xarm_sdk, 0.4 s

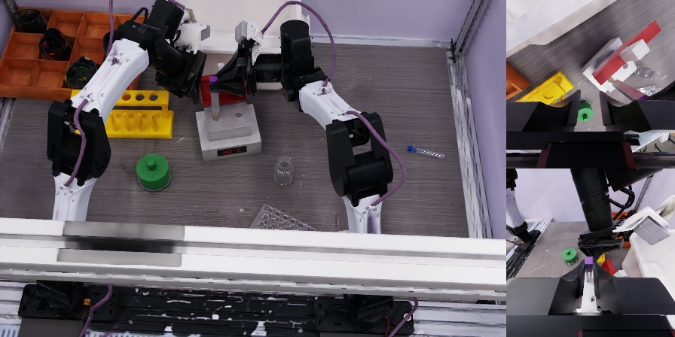R 433 24 219, -3 100 -6, 100 3 -5, 14. L 454 90 144, 28 -39 -88, -46 -85 24, 40. Camera -391 -88 1284, 50 2 -87, 5 -100 0
right.set_servo_cartesian([433.3, 24.0, 218.9, -139.9, -85.3, 51.7])
right.set_gripper_position(141)
left.set_servo_cartesian([453.8, 90.2, 143.5, 164.9, -24.8, -21.9])
left.set_gripper_position(390)

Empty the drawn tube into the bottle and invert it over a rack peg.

right.set_servo_cartesian([428.6, 22.5, 275.2, -151.8, -86.2, 63.1])
right.set_gripper_position(115)
left.set_servo_cartesian([453.7, 90.2, 143.6, 164.9, -24.8, -21.9])
left.set_gripper_position(396)
